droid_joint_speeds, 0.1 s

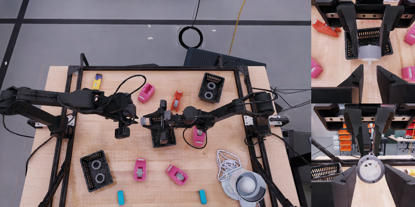R joints 0 115 53 61 0 0, 0 76 177, 0 100 0, 100 0 0, 34. L joints 1 73 58 -36 0 0, 1 118 194, 0 -64 -77, -100 -1 0, 17. Camera -302 61 1060, 40 -3 -92, -1 -100 3

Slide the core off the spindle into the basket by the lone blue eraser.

[0.00, 0.00, 0.00, 0.00, 0.00, 0.00, 1.00, 0.00, 0.09, -0.03, 0.09, 0.00, 0.00, 0.81]
